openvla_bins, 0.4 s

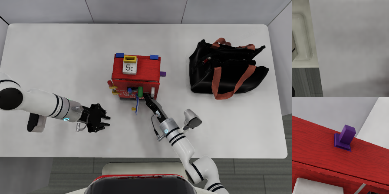R 4 -9 819, -50 -74 46, 44 25 86, 17. L -133 80 707, 48 28 83, 5 -95 29, 16. Camera 866, 0 -25 -97

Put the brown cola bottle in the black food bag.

128 128 128 128 128 128 69 126 131 127 127 128 127 66
